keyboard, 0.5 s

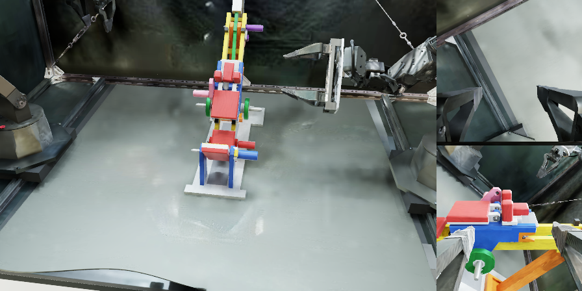R 147 371 819, -99 -2 14, 11 -74 67, 66. L -301 338 1039, 15 97 21, 83 0 -56, 65. Camera 587, 0 56 83, 100 0 0

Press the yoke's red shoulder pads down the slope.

R> s1
